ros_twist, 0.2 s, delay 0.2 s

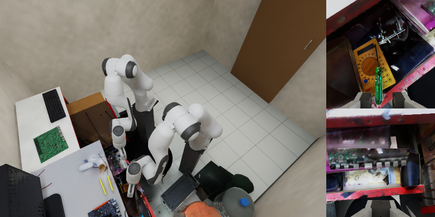R 450 -108 229, 15 -8 -99, -43 -90 1, 0. L 555 119 207, 15 -10 -98, -83 -56 -7, 24. Camera 624 441 1429, -46 -36 -81, -62 78 0

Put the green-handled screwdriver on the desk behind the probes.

right_twist: {linear: {x: 0.001, y: 0.000, z: 0.002}, angular: {x: 0.00, y: 0.00, z: 0.00}}
right_gripper: {position: 0.000}
left_twist: {linear: {x: 0.019, y: -0.009, z: -0.085}, angular: {x: 0.00, y: 0.00, z: 0.00}}
left_gripper: {position: 0.025}
